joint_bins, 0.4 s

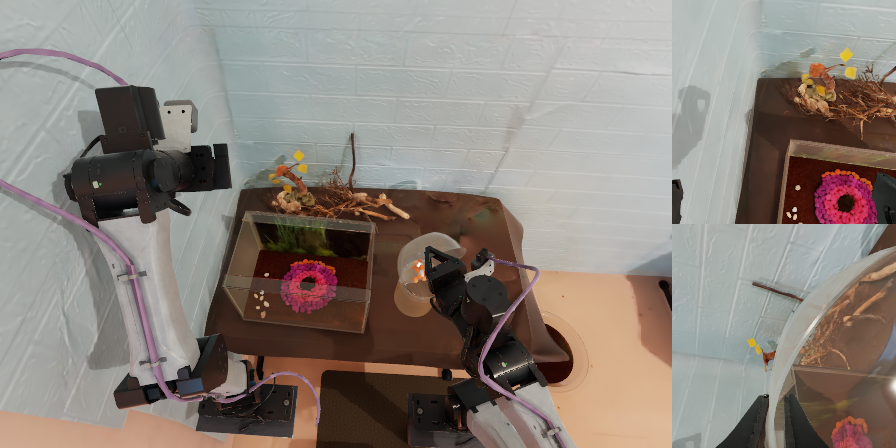R joints 22 30 29 -13 4 75, 256 -139 275, 92 30 -25, -14 -34 -93, 7. L joints 14 85 128 -88 6 5, 300 287 457, 72 7 -69, 11 -99 1, 90. Camera -101 28 914, 55 3 -84, 6 -100 0

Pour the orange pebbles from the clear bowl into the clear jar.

128 108 110 142 130 129 8 128 128 128 128 128 128 255
